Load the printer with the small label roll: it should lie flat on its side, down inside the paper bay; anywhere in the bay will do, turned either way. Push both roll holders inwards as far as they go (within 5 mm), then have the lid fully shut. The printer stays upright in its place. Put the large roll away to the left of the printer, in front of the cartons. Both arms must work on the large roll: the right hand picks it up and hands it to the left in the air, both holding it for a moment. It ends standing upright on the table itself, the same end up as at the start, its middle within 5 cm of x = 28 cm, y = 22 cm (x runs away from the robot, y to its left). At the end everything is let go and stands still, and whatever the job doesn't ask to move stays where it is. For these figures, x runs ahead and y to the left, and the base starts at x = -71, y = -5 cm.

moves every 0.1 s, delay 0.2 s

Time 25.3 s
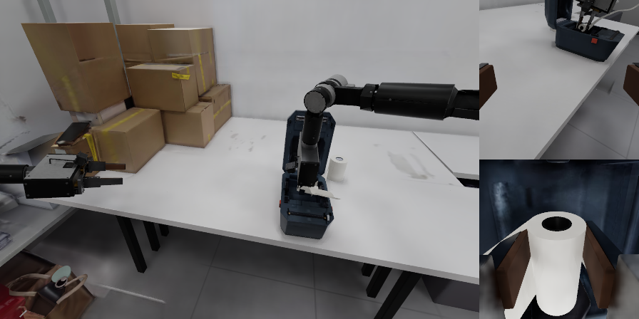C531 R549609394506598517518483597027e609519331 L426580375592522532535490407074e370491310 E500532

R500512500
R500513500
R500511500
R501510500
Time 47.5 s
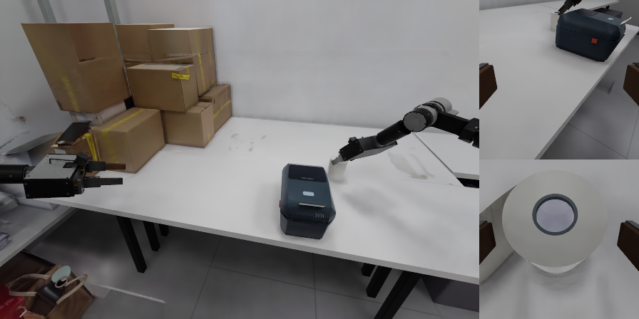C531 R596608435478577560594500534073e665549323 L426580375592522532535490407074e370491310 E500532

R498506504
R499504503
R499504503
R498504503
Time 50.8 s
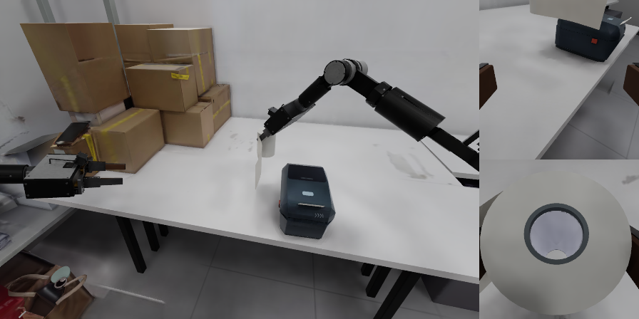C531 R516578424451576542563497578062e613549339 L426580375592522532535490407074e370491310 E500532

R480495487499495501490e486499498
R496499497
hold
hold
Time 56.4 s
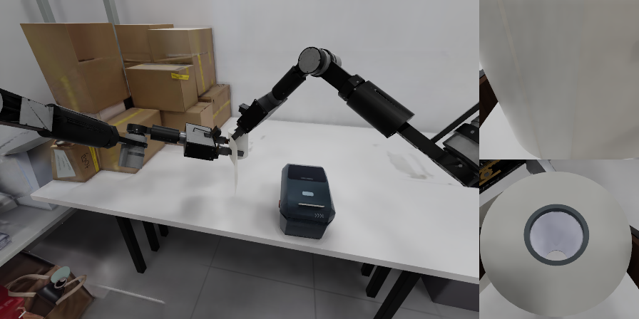C531 R498573413444576532550500587062e598548339 L502582413593531520521500402062e405517330 E500532

L500500500500500500491
hold
hold
hold
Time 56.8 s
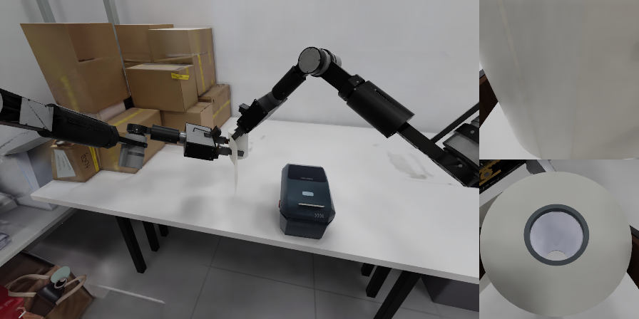C531 R498573413444576532550500587062e599548339 L502582413593531520521500402062e405517330 E500532

R500500500500500500514
R500500500500500500512
R501500501500500500506
hold
hold
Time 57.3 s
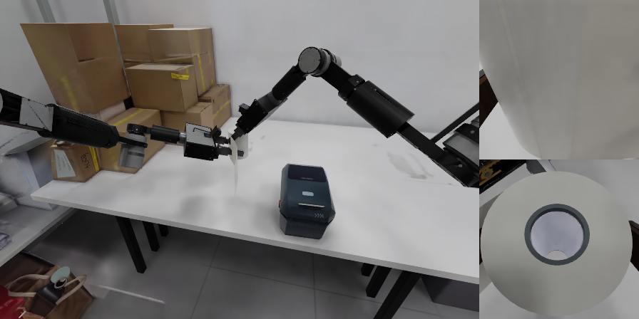C531 R498573413444576532550500587073e599548339 L502582413593531520521500402062e405517330 E500532

hold
R503495498
R506490496
R505492498
R505492498
R506490496
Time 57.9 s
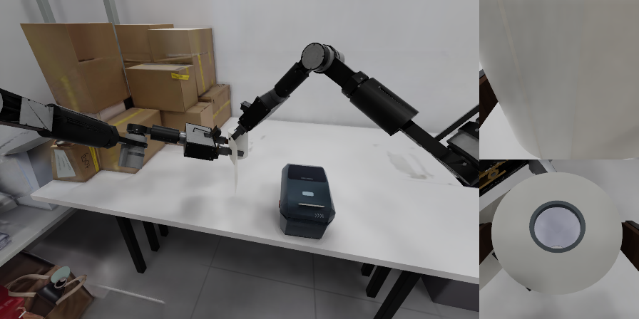C531 R500570412444577532550500587073e600547339 L502582413593531520521500402062e405517330 E500532

R504492498
R505492498
R507490496
R505492498
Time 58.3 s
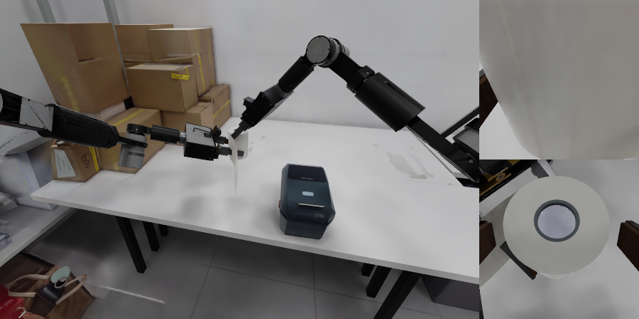C531 R502567411444576532550500587073e602545339 L502582413593531520521500402062e405517330 E500532

R504492498
R506490496
R505492498
R502497500
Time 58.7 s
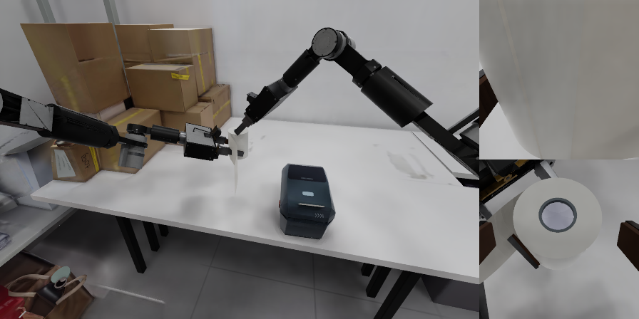C531 R504563410444577532550500587073e604544338 L502582413593531520521500402062e405517330 E500532

hold
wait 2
L493507504500498499490e498503502
L475527513500494498490e494510506
L453550521499489498490e490519510
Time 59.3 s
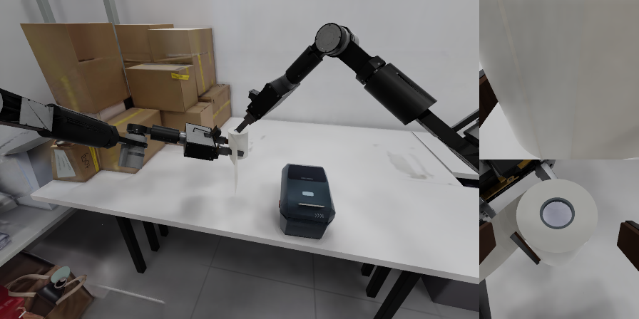C531 R505562409444576532550500587073e604543338 L502582413593531520521500402062e405517330 E500532

L436565524499485499490e488524512
L429569522499483501490e487525512
L434562516499484502490e488522510
L456541508500490502490e492515506
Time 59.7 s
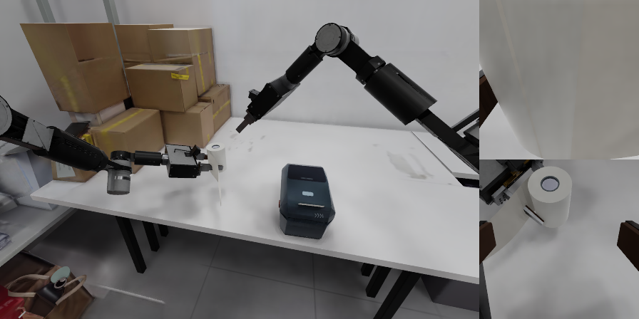C531 R505562409444576532550500587073e604543338 L479604422588529537539499408062e400525334 E500532

L483516502500496501490e497506502
L497503500
hold
hold
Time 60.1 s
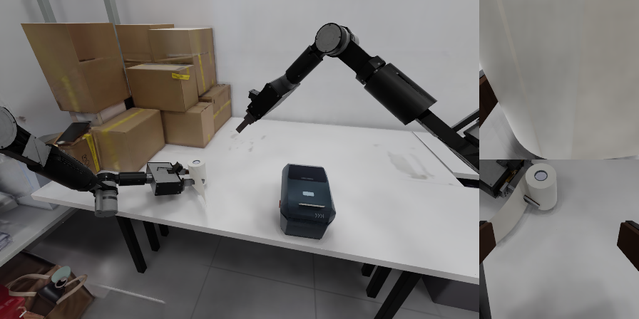C531 R505562409444576532550500587073e604543338 L464618425582531548550500413062e398530336 E500532

hold
L499503500
L499505500
L499506500
L499507500
L499507499
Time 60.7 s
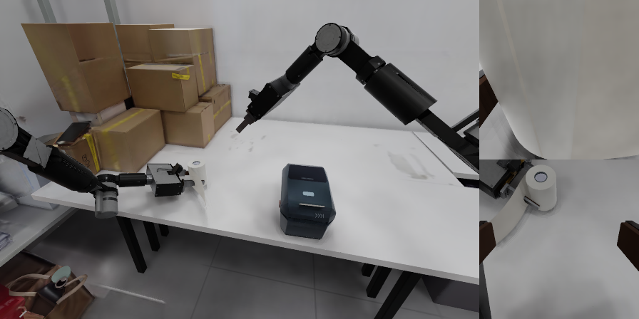C531 R505562409444576532550500587073e604543338 L464620425582531548550500413062e397531336 E500532

L499506499
L499504500500501500514
L500501501500501500512
L500500500499500500506
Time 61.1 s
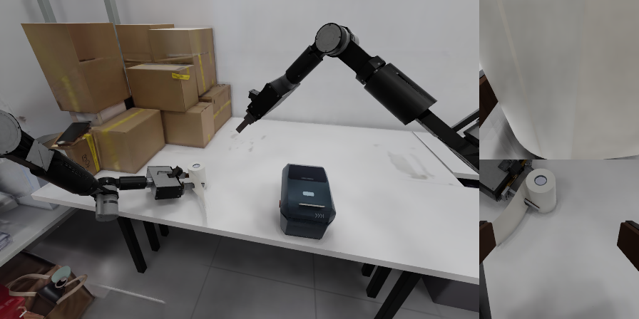C531 R505562409444576532550500587073e604543338 L464622425582531548550500413062e397533337 E500532

hold
hold
hold
L495499497
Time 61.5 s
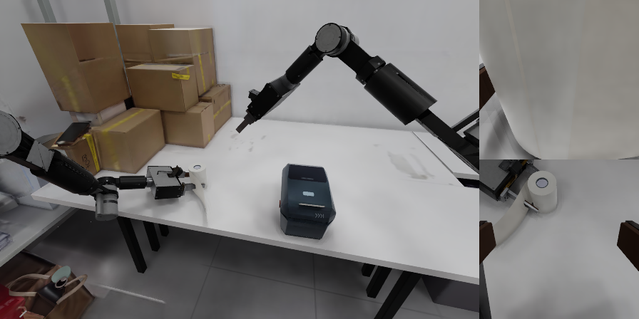C531 R505562409444576532550500587073e604543338 L464622425583531547549500413073e397533337 E500532

L490497495
L492497496
L492497496
L491496495
L492496496
